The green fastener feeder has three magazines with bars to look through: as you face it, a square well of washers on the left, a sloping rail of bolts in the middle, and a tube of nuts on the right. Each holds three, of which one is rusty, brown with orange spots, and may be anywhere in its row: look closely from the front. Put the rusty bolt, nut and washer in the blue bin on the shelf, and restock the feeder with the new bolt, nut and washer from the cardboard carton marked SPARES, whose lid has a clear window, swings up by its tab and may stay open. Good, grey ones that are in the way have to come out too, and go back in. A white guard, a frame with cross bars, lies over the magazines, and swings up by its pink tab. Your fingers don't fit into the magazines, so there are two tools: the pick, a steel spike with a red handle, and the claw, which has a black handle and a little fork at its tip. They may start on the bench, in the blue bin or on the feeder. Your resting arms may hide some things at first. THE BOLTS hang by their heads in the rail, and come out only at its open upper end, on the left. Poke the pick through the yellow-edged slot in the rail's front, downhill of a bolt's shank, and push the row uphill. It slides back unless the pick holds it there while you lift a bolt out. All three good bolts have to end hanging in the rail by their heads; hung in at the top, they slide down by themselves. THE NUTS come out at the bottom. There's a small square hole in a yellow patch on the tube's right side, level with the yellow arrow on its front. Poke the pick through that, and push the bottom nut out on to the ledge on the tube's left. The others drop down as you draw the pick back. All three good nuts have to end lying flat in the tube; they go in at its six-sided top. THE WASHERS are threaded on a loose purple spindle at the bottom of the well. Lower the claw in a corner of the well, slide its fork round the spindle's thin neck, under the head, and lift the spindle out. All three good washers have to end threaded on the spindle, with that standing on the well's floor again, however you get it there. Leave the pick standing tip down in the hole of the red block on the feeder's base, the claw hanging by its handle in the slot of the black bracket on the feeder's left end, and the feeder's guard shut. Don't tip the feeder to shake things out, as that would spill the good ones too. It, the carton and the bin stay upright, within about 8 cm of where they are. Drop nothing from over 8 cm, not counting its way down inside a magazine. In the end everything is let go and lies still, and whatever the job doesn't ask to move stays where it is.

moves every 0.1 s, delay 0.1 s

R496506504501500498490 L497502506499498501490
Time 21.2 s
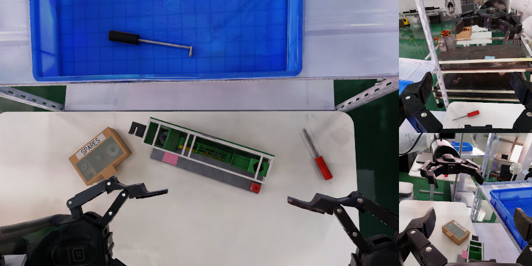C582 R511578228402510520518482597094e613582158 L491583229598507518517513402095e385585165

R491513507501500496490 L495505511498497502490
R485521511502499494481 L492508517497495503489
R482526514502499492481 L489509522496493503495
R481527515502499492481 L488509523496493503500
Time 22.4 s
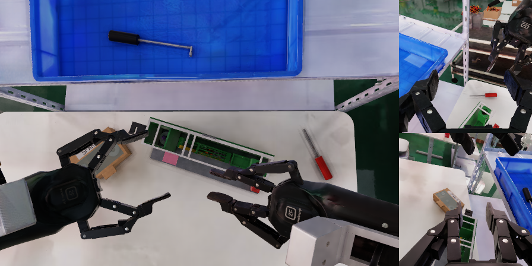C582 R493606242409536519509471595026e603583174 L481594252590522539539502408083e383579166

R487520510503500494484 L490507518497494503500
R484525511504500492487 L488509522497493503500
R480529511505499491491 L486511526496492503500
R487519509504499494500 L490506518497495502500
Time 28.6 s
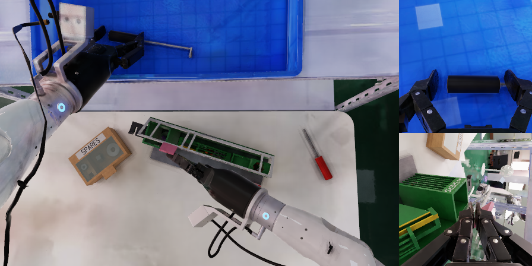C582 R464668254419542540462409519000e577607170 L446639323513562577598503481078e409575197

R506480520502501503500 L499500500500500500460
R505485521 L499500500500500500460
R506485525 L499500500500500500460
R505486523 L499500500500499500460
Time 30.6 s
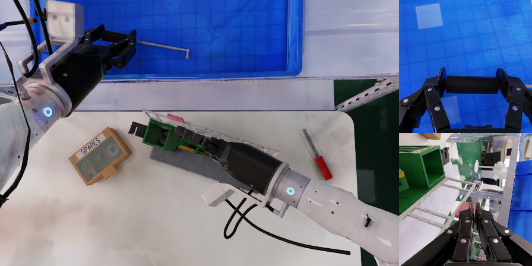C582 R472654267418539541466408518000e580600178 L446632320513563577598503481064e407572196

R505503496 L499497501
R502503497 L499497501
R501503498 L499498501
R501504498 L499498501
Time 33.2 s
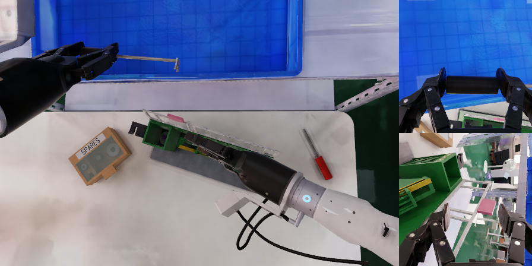C582 R479659261418543538468411532061e587598175 L445615302517574565598489487064e403556197

R510506492493502501500 L500501463492500498490
R506503495496501501500 L499499477495501499490e490486493
R505504495496501500500 L499507479495501499490e490487492
R508506493494502501500 L498514475493499499490
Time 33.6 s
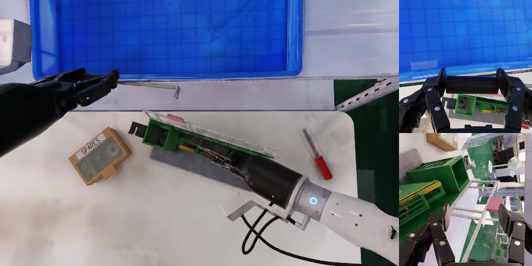C582 R482661258418544536470413540061e589597175 L446616290520580557598485487064e400553195

R510507492493502501500 L498520468491499499490
R507504495495501501500 L500513479494500499490
R506504494496501500500 L499519483495500499490e494496495
R508504493494502501500 L501527482493499499490e494498495
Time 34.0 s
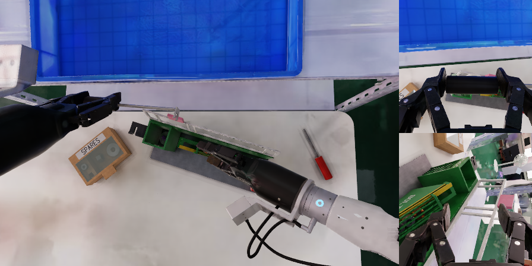C582 R485663255418546534472416547061e590597174 L446621281521584550598482489064e397552193

R510506492493502501500 L499533478492499500490
R507505495495501500500 L500520487495499500490
R506504494496501500500 L501524486495499500490
R507504494495502501500 L501531485494499501490
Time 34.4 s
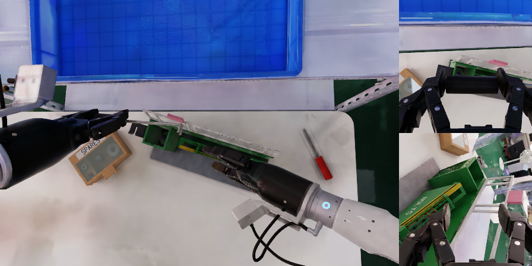C582 R488665252419548532474420554061e592596173 L446631275521588543598480492064e396552192

R509506491493502501500 L501539481492499501490e501505501
R506505493495501500500 L502527487495499501490e500499500
R507504494495501500500 L502523488495499501490
R508503494494502501500 L503527486495499501490
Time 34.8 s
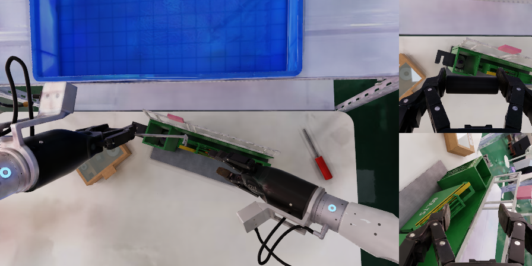C582 R491667249419550530476424561061e594595172 L446643269519591536598481495064e396554192

R510506492494502501500 L503536481493498501490
R506504494496502500500 L502527485495499501490
R506505493495502500500 L503526485495499501490
R508505492494502500500 L503530483494499502490
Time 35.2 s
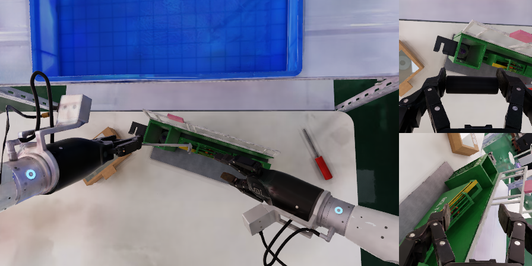C582 R494669246419551529479429567061e596594171 L446653264517594531598482499064e398558193

R510507491493502500500 L504536478492499502490
R506503494496501500500 L503525484495499501490
R506502495496502501500 L502524484495499502490
R508503494494502501500 L502529481494499502490e506506503
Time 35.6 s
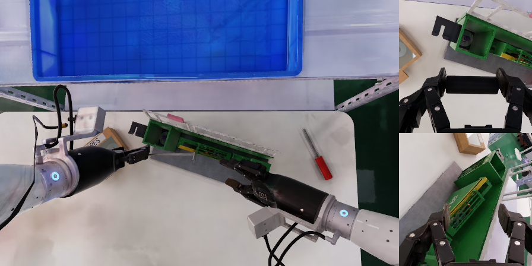C582 R498671243420553527481435573061e598593170 L447664257514596524599485503064e400562194

R509506491493502500500 L503535477493499502490e507509504
R506504494495502500500 L502524484496499502490
R506503495496502500500 L503524484496499502490
R507504493494502501500 L504528480495499502490
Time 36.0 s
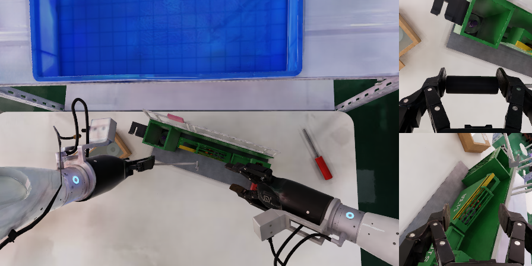C582 R500673240420555525483440578061e599592170 L447674251512598518599487505064e402564195

R509506491493502500500 L504534475493498502490
R506503494495502500500 L502525482495499502490
R506502495496502500500 L503524483495499502490
R508504493495502500500 L503528481495498502490
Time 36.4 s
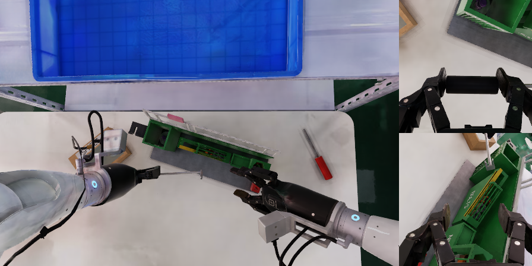C582 R503675237421556523486447584061e600591169 L448684244509599512599490508064e405569196

R509506491494502500500 L503533475494498502490
R506504494495502500500 L502524481495499502490
R506503494495502500500 L503524481496499502490
R507503492494503501500 L504528480496499502490
